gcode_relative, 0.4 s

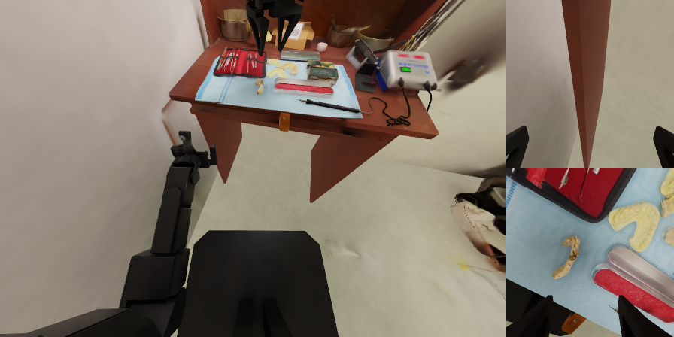R 653 -17 101, 3 -1 -100, 44 -90 2, 53. L 559 222 -171, 94 -2 -34, -3 -100 -1, 100. Base. Camera 217 27 254, 50 -1 -87, 0 -100 1

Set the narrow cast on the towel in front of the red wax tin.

T1 G91 G1 X-0.3 Y8.0 Z-18.8 A0.2 B-0.4 C-13.8 S43.7
T2 G91 G1 X0.0 Y0.0 Z0.0 A0.0 B0.0 C0.0 S99.4
